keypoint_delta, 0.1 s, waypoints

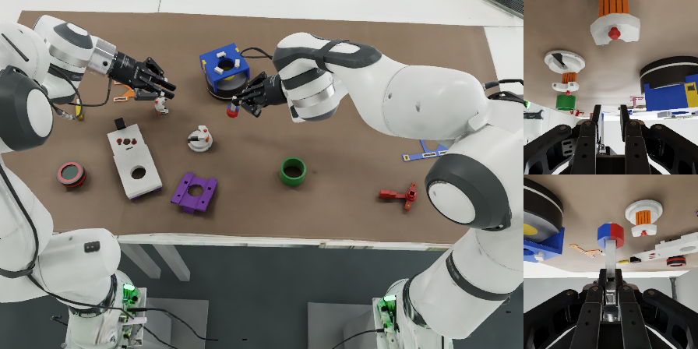R -47 878 654, -78 60 20, -23 2 -97, 12. L -238 916 709, 81 58 -8, 10 -1 99, 24. Camera 1031, 2 90 44, 100 -2 0

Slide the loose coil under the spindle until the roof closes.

R437473504500514461512514483 L448509492480523521488521511
